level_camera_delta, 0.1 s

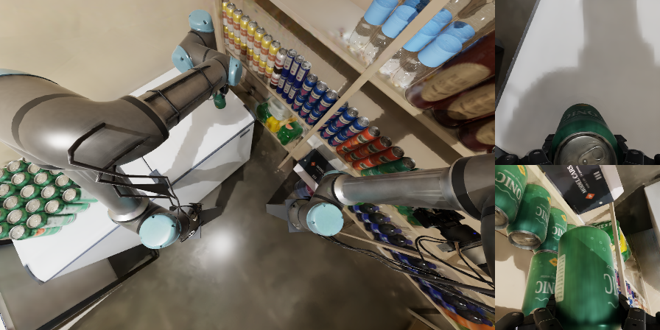R 725 578 4, -15 53 83, -98 0 -18, 63. L -143 623 561, -1 100 0, -90 0 44, 63. Camera 757, 2 97 26, 100 -2 0

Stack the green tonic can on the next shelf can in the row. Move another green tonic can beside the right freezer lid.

R522504488500510501460 L509511505501500499460
